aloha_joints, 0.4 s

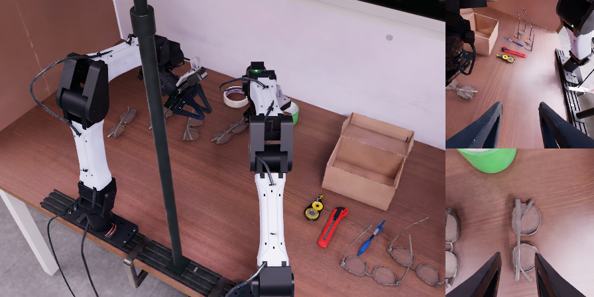R joints 31 143 133 -66 13 43, 483 0 90, 32 -7 -94, -23 -97 -1, 36. L joints 1 98 84 -79 63 76, 300 106 257, -1 -89 -45, -96 -12 27, 40. Camera -430 -374 1021, 60 35 -72, 50 -87 0
[0.011, 1.704, 1.458, -1.387, 1.099, 1.334, 0.43, 0.534, 2.499, 2.330, -1.152, 0.235, 0.746, 0.39]

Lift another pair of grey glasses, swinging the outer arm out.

[0.011, 1.704, 1.458, -1.387, 1.099, 1.334, 0.42, 0.513, 2.531, 2.319, -1.117, 0.240, 0.734, 0.38]
